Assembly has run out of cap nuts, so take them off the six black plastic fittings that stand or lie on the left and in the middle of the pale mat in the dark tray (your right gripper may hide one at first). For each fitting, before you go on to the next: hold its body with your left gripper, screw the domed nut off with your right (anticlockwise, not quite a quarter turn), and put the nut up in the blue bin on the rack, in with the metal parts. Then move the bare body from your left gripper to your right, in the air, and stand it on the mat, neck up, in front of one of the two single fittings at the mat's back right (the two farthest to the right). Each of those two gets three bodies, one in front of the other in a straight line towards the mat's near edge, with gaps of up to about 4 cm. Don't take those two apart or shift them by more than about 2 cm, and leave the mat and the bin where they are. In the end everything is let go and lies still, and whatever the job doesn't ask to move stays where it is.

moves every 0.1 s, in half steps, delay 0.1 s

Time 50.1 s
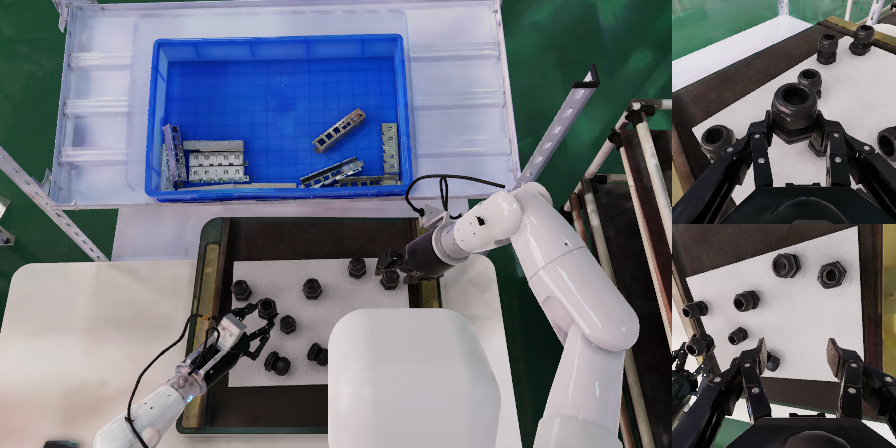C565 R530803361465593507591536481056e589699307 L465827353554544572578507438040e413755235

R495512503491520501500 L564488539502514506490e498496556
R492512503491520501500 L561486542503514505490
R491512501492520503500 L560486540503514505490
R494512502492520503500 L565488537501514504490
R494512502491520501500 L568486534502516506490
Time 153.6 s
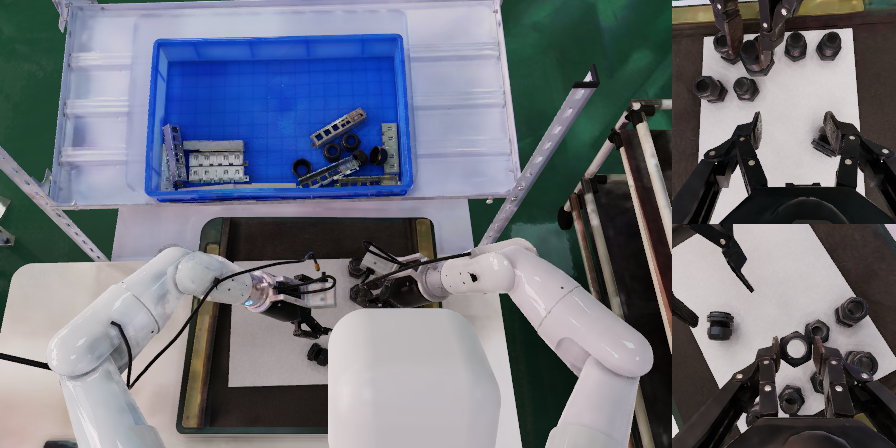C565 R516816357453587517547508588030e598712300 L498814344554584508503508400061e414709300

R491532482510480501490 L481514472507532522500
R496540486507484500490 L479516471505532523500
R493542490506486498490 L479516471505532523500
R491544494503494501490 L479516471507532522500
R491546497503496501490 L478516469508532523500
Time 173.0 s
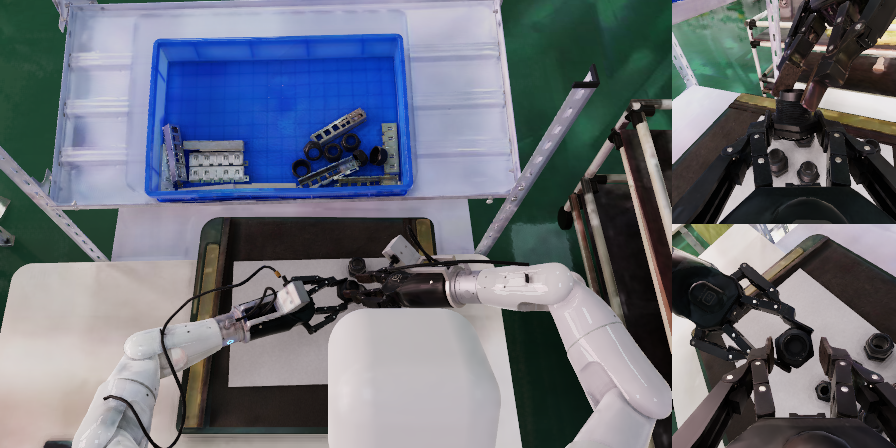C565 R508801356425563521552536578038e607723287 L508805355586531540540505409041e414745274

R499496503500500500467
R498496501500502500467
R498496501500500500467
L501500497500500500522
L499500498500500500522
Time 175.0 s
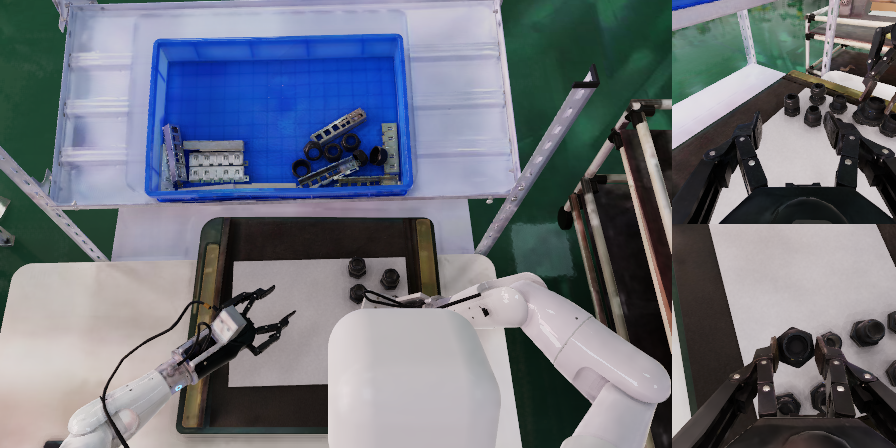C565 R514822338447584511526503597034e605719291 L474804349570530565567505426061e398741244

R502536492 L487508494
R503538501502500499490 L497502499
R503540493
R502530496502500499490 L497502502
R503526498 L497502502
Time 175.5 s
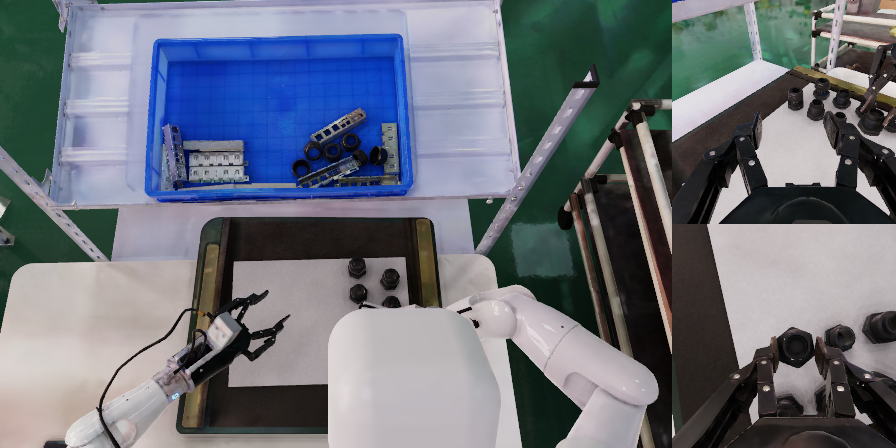C565 R514832337448585512524501597034e603724290 L471805348568530567569505428061e397741241

R502522499501500497490
R501520497
R501518497
R505520497502500499490
R503518498
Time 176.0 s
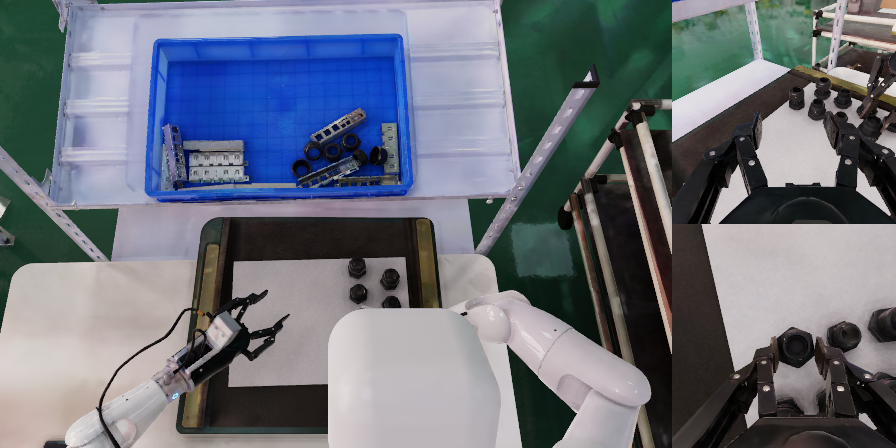C565 R514836337449585513524500597034e602726290 L471805348568530567569505428061e397741241

R503514498
R502508499
R501504497
hold
R502504499
R502504499
hold
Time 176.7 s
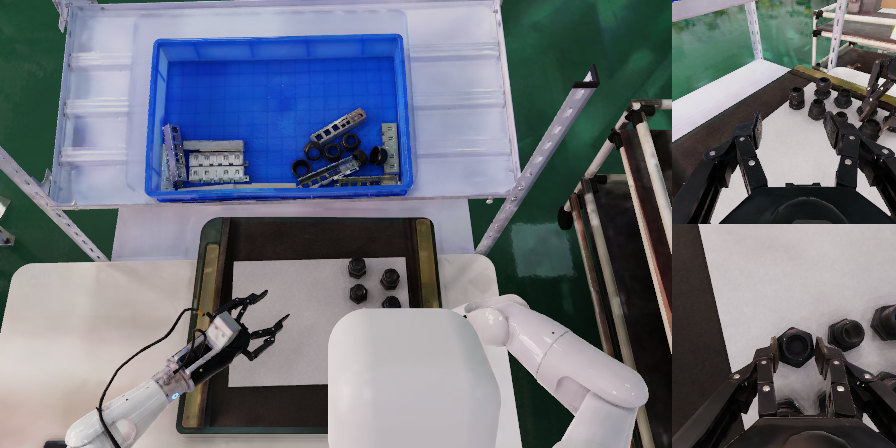C565 R514838337450585513524499597034e601727289 L471805348568530567569505428061e397741241

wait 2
R501508497
R502514496
R501510497
R500506500
hold
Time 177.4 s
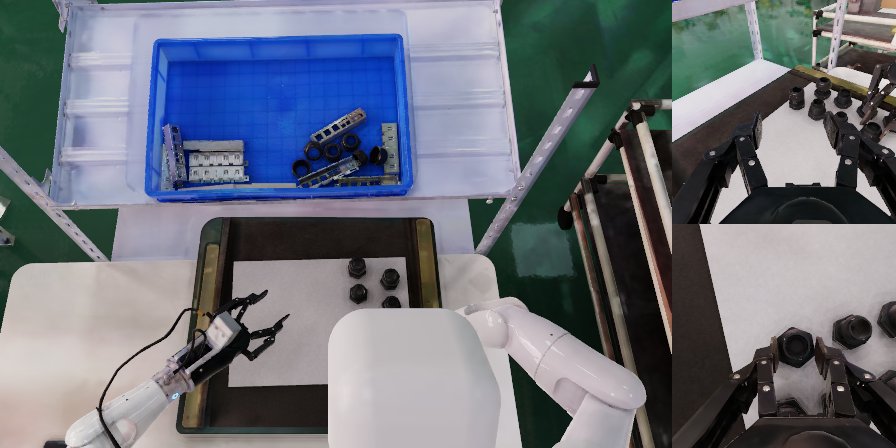C565 R514840336450585513524500597034e601728289 L471805348568530567569505428061e397741241

hold
R497498502500500500523
R498498501500500500523
R499500503500502500519
R501500502500502500505
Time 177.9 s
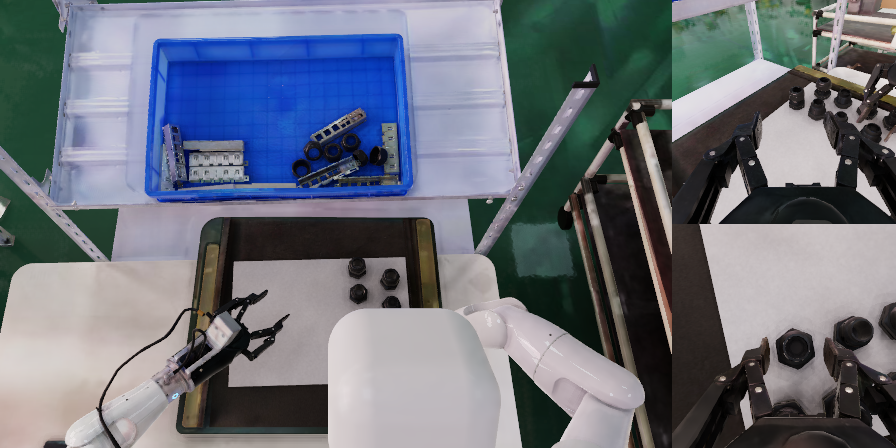C565 R514841336450585513524500597052e601729289 L471805348568530567569505428061e397741241

hold
hold
hold
R502478499
R503456498498498501500
R505438504498496501500
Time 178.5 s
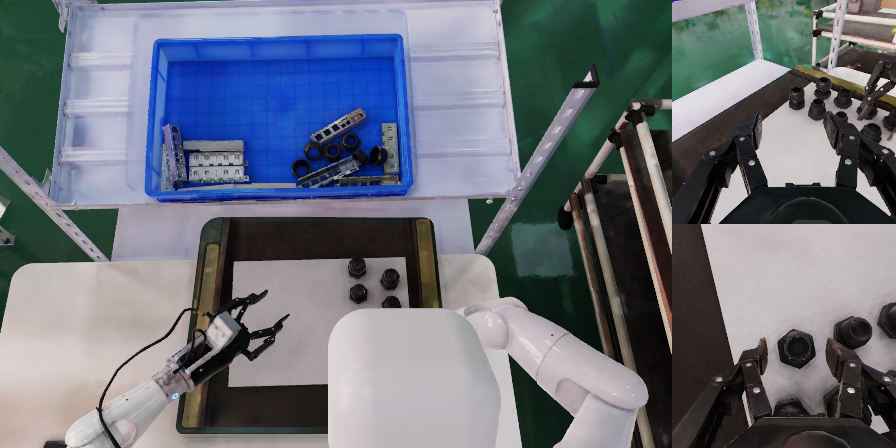C565 R514838335449585512524500597055e602727289 L471805348568530567569505428061e397741241

R506430501496498501500
R503426501497498502500
R503428501497496502500
R504436499
R501440502498498501500
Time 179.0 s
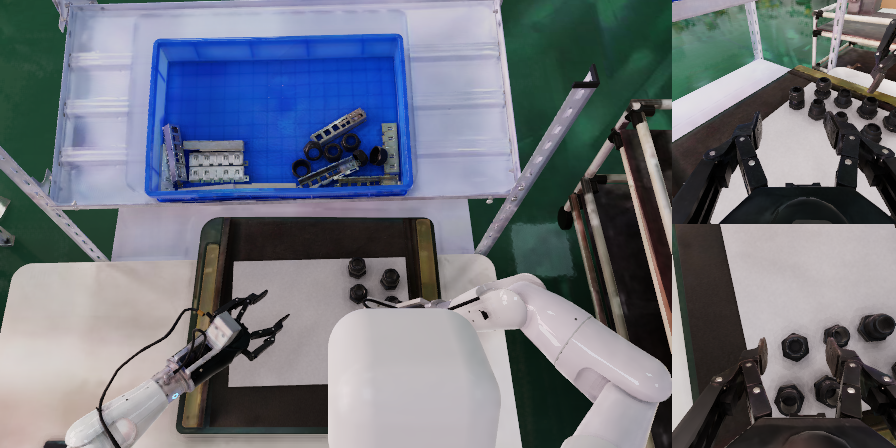C565 R515821336448585509522503598055e606718291 L471805348568530567569505428061e397741241

R502468499
R501490502
hold
hold
hold
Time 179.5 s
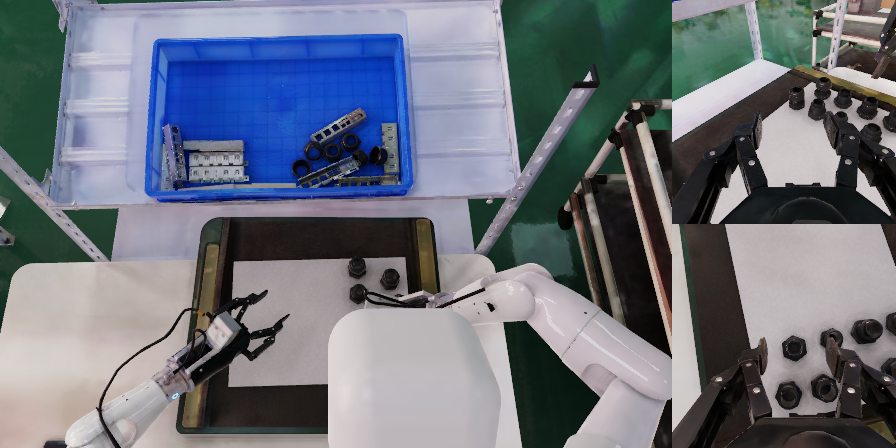C565 R515815336448585508521504598055e607714292 L471805348568530567569505428061e397741241

hold
hold
hold
hold
hold
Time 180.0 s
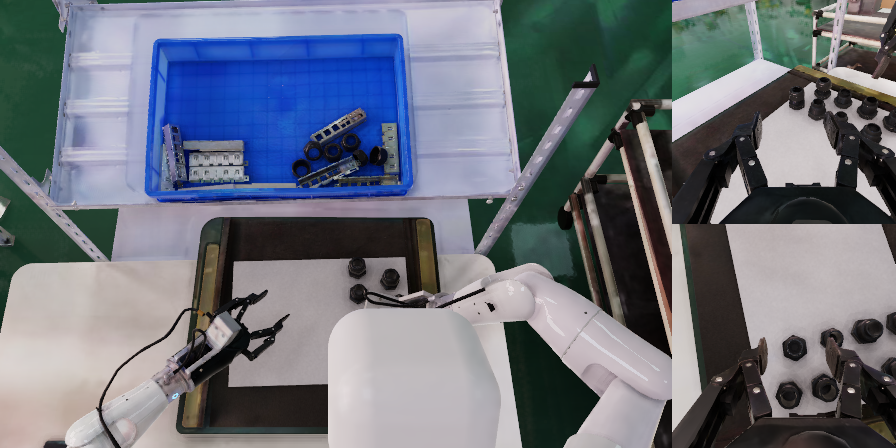C565 R515815336448585508521504598055e607714292 L471805348568530567569505428061e397741241

hold
hold
hold
hold
hold
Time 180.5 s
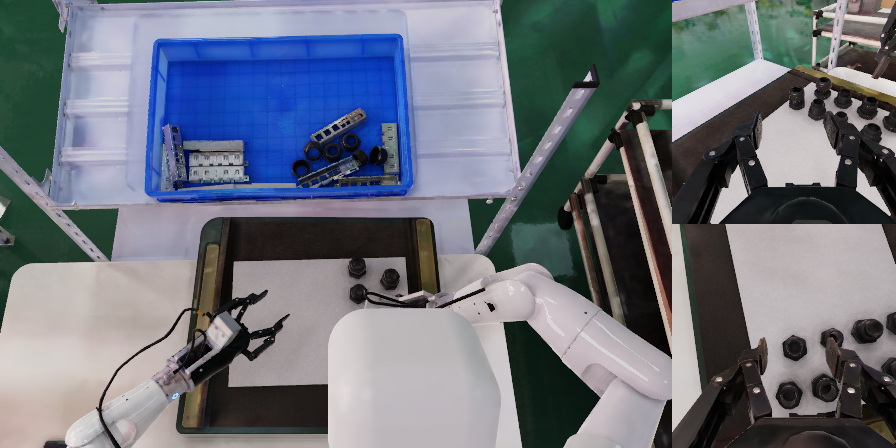C565 R515815336448585508521504598055e607714292 L471805348568530567569505428061e397741241

done
